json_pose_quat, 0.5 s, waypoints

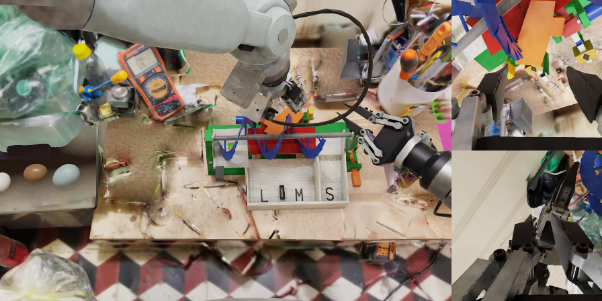R 476 -158 247, 74 63 -24, -62 49 -62, 17. L 542 -65 163, 20 -26 -94, 60 79 -9, 55. Camera 103 46 844, 44 1 -90, 1 -100 -1
{"right": {"position": [0.476, -0.158, 0.247], "rotation": [0.618, -0.506, 0.602, 0.006], "gripper": 0.017}, "left": {"position": [0.542, -0.065, 0.163], "rotation": [0.140, 0.307, 0.937, -0.095], "gripper": 0.055}}

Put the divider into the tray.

{"right": {"position": [0.462, -0.174, 0.257], "rotation": [0.606, -0.429, 0.669, 0.019], "gripper": 0.018}, "left": {"position": [0.550, -0.078, 0.142], "rotation": [0.123, 0.314, 0.938, -0.087], "gripper": 0.056}}
